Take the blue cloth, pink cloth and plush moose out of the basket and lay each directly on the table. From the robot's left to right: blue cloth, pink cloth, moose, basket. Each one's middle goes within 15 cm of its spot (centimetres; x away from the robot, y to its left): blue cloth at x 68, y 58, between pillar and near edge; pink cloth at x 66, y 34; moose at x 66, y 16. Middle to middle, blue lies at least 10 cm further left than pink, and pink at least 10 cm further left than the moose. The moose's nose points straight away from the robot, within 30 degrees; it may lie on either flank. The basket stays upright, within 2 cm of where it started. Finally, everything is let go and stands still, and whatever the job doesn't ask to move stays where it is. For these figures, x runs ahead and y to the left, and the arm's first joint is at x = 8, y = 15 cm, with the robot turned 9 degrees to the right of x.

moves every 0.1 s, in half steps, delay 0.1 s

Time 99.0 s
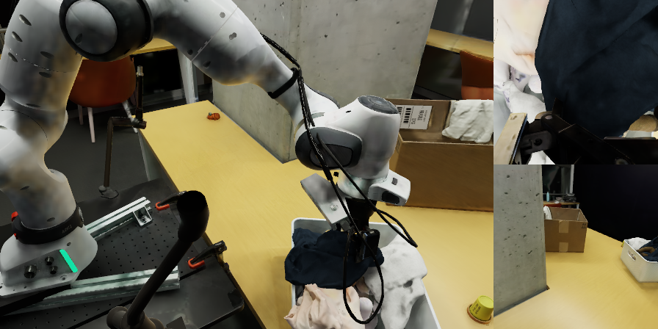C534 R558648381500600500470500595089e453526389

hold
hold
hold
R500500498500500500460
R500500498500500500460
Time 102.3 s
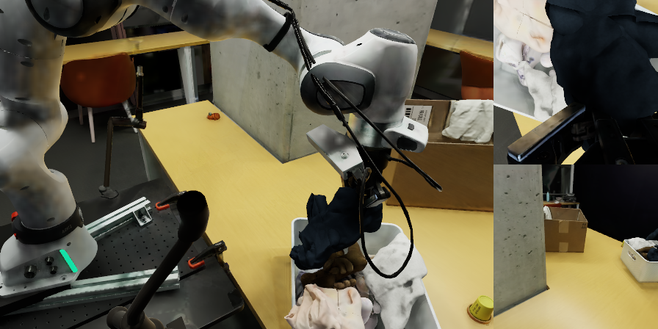C534 R560618382502600502470499595016e443517389

R476364523495500505490
R472376536495502505490
R475416529495502505490
R480450514493504505490
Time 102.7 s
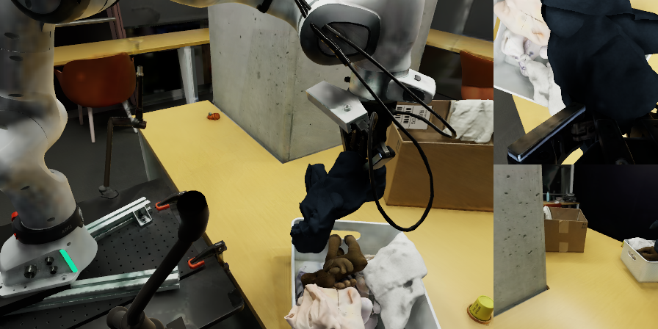C534 R558599386502600503468498595016e438513389

R485478499493506505490
R488490492493506505490
R490492490493506505490
R490492490493506505490
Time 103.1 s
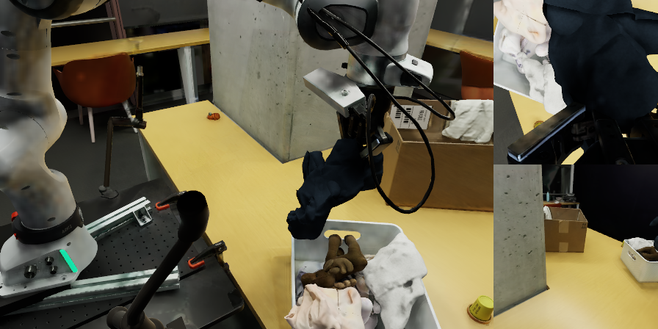C534 R557595388502600503467498594016e436512390

R495490493494506503490
R497490496496504503490
R500492500
R500496502
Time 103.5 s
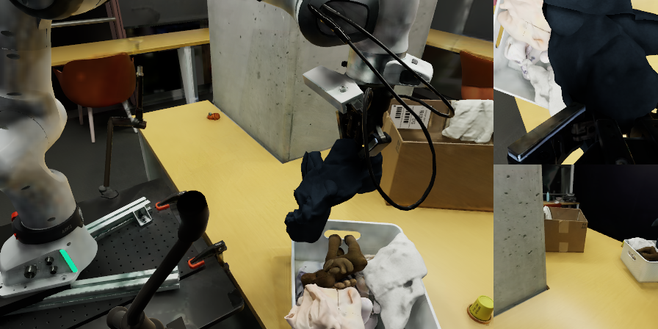C534 R555594386500600500470500595016e436512390

hold
hold
R502504502
hold
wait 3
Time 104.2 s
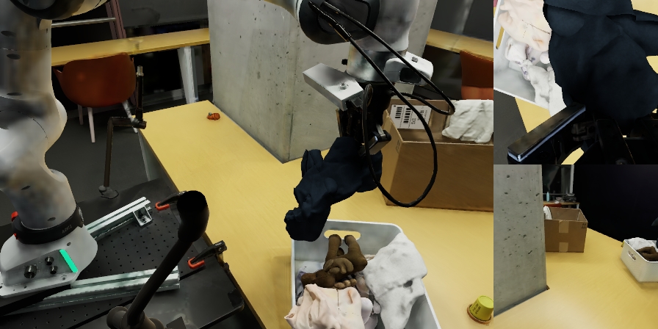C534 R555594387499600500470500595016e436512390

hold
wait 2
R490498520
R480498543
R466498566502498502490
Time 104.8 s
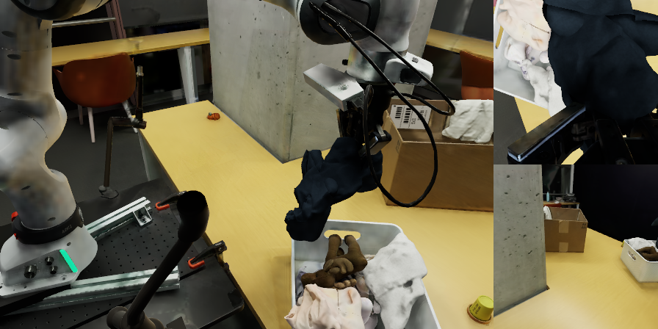C534 R556594388499600500470500595016e436512390

R452498581
R441496583502496502490
R432494582504496501490
R430494581
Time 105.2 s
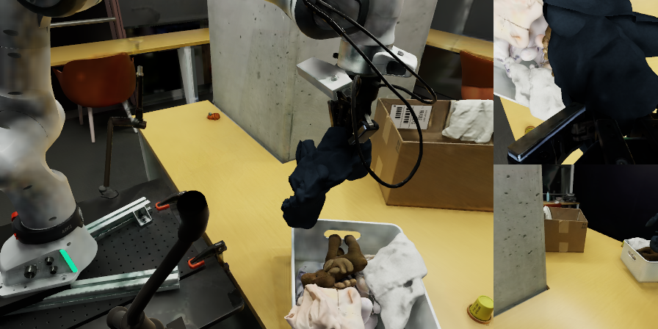C534 R553594400498600501468498595016e435511393

R428496581504498501490
R440498558
R442498560
R443500564506500499490
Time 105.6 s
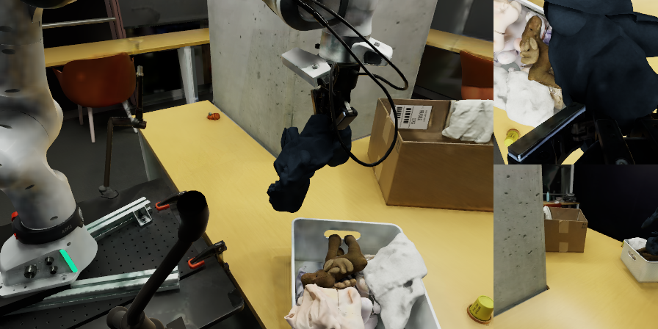C534 R546594412497600502466497594016e430508395

R439500575506498499490
R449500561506500499490
R447500565508500498490
R446502568508500498490
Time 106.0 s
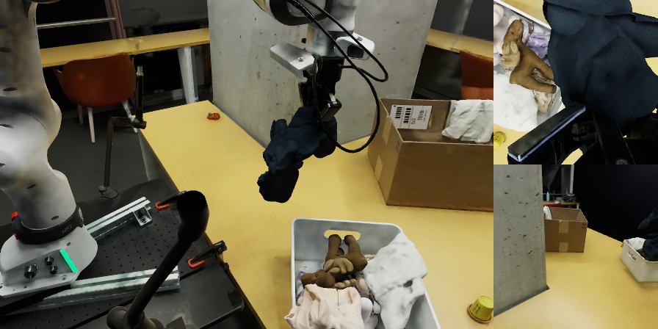C534 R540593422495600502464496593016e427507397

R443504576508500498490
R453504562507500497490
R449506565507500497490
R448508567507500497490
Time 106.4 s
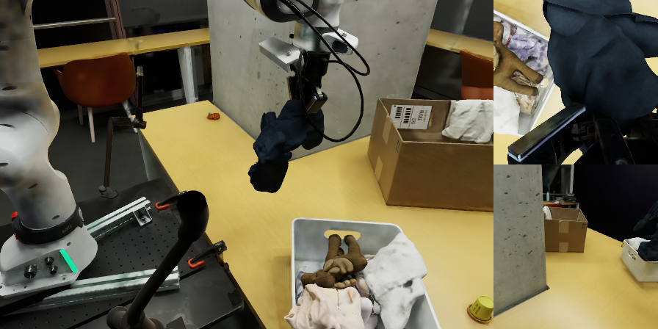C534 R535594433494600503463495593016e424506398

R443510576510500498490
R451508560508500498490
R451510560508502498490
R449514565508502498490
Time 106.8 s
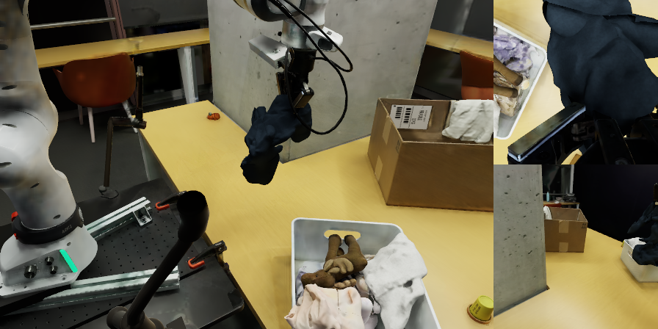C534 R529595444494600504461493592016e422505400

R445516574510500498490
R452514558508500498490
R450516559508500498490
R449518561508502498490
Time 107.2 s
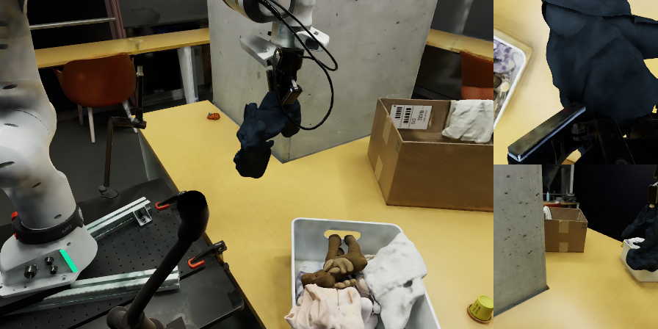C534 R523597454493600506460492591016e421505402

R444522570508502498490
R454518556508502498490
R452522558508500498490
R452526558508500498490
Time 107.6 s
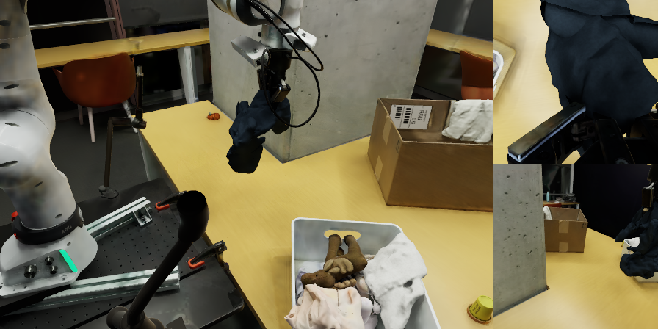C534 R518600464492599507459490590016e420505403

R448530567508500498490
R455526553508502498490
R456530557508502498490
R456536559508502500490
